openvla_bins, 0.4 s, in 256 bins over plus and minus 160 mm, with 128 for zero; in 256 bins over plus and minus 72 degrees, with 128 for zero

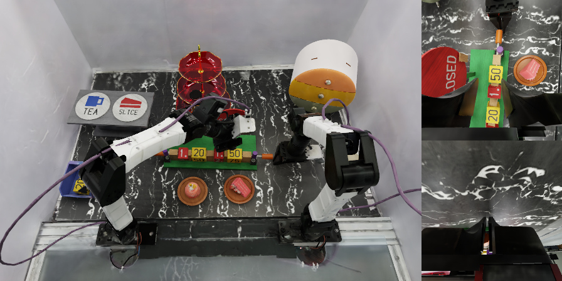R 255 81 1014, -7 57 82, -3 82 -57, 6. L 79 2 908, 75 22 63, 4 93 -37, 44. Camera 940, -2 -51 -86

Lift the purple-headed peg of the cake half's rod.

129 127 128 128 128 128 11 153 144 153 122 142 122 114
